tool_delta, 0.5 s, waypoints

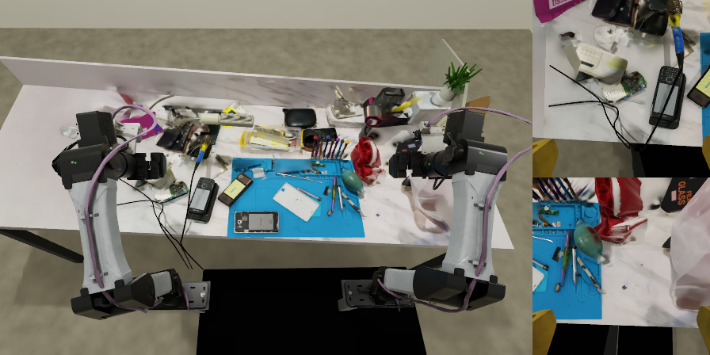R 400 670 392, 0 90 44, 100 -1 2, 94. L -315 652 382, -3 86 50, 100 1 3, 94. Camera 962, 1 88 47, 100 -1 0

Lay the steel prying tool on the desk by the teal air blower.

R504459536510497476487
